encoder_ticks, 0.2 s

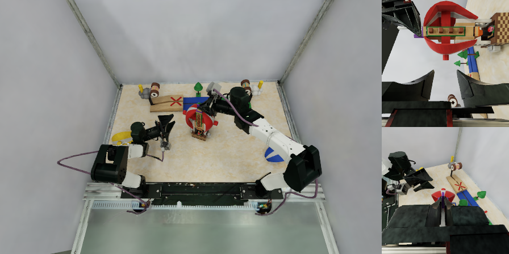R joints 31 80 65 3 -34 -10, 332 -1 298, 40 90 -17, 91 -40 2, 5. L joints -6 84 21 63 63 91, 324 140 196, 37 -93 0, 0 0 -100, 62. Camera -156 12 972, 49 4 -87, 1 -100 -4
2403,2963,2789,2083,1661,1934,5,1978,3008,2285,2763,2763,3080,62

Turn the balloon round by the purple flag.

2439,2947,2762,2114,1811,1983,0,1978,3008,2285,2763,2763,3080,62
